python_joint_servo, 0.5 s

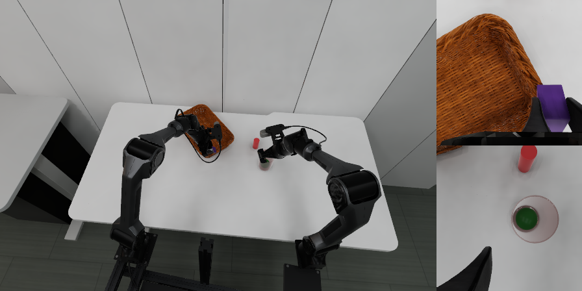R joints 17 94 -57 -9 37 6, 344 -192 158, 32 11 -94, 30 -95 -1, 99. L joints -21 120 -87 -24 47 71, 402 68 109, 7 -35 -93, -99 -17 -2, 29. Camera -179 -1 1012, 55 3 -83, 4 -100 -2
right.servo_j([0.294, 1.635, -0.992, -0.149, 0.648, 0.098])
right.gripper.move(0.099)
left.servo_j([-0.369, 2.101, -1.521, -0.425, 0.814, 1.243])
left.gripper.move(0.029)

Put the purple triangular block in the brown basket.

right.servo_j([0.293, 1.639, -0.992, -0.153, 0.645, 0.102])
left.servo_j([-0.353, 2.338, -1.916, -0.325, 0.911, 0.952])
left.gripper.move(0.017)
